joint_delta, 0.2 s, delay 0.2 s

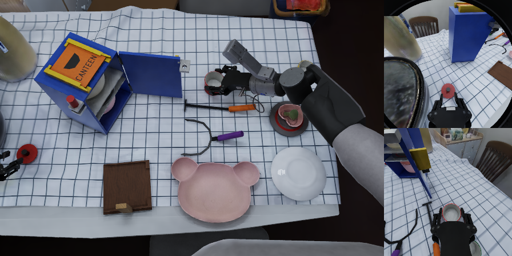R joints 46 20 -59 -49 31 12 34, 591 -1 48, 41 70 -59, 86 -50 0, 58. L joints 27 65 -9 -64 -40 -1 -52, 356 550 52, 62 -36 -70, -50 -86 0, 37. Camera 116 73 856, 37 -1 -93, -1 -100 0

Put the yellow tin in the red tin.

R501502498499499503504513 L500500500500500500500499
